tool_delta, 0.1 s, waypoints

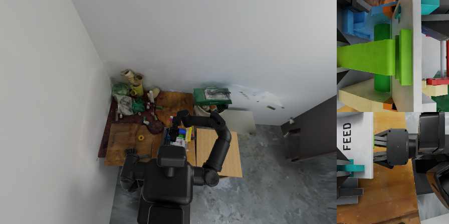R 63 1226 386, -7 95 -32, -98 -1 17, 9. L 104 1342 358, 17 31 93, 98 1 -18, 26. Camera 1424, 2 88 47, 100 -2 0

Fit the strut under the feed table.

R500500500500500500491 L498501502500500500484
